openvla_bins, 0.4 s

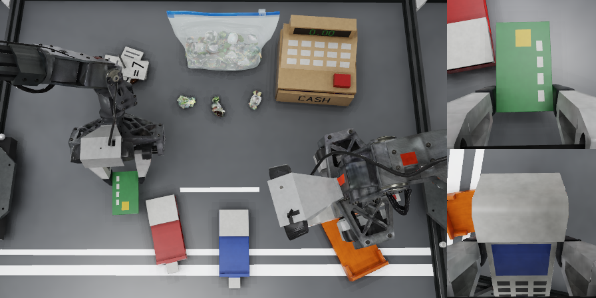R 170 74 663, 1 27 96, -27 -93 26, 55. L -173 53 790, 3 79 62, -100 5 -2, 45. Camera 826, -1 -28 -96

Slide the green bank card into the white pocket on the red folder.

136 130 138 125 149 184 56 128 128 128 128 128 128 0
